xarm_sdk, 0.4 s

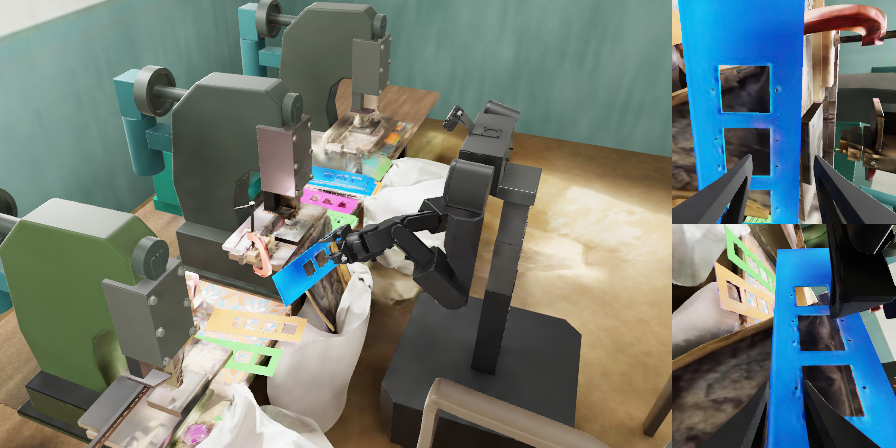R 353 190 138, 65 72 -24, 45 -11 88, 27. L 381 255 209, 90 3 -44, 44 -11 89, 47. Camera -181 1524 1246, 32 -76 -56, -92 -38 0
right.set_servo_cartesian([352.5, 189.6, 137.8, 105.1, -23.6, 132.1])
right.set_gripper_position(228)
left.set_servo_cartesian([381.2, 254.9, 209.4, 116.4, -6.5, 88.6])
left.set_gripper_position(403)

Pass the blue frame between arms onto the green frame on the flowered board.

right.set_servo_cartesian([350.4, 189.3, 135.0, 105.3, -23.6, 131.9])
right.set_gripper_position(0)
left.set_servo_cartesian([394.3, 252.1, 202.3, 115.8, -5.8, 88.6])
left.set_gripper_position(408)
